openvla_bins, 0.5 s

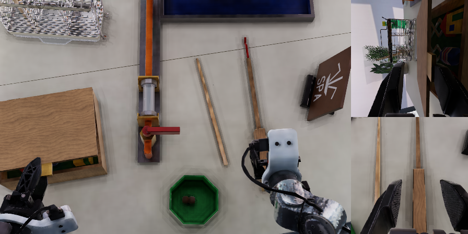R 172 52 896, -7 -55 83, 100 -8 3, 47. L -227 90 805, 19 -80 58, 3 59 81, 33. Camera 930, 0 -32 -95

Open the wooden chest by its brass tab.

128 128 128 128 128 128 148 122 72 91 118 114 107 101
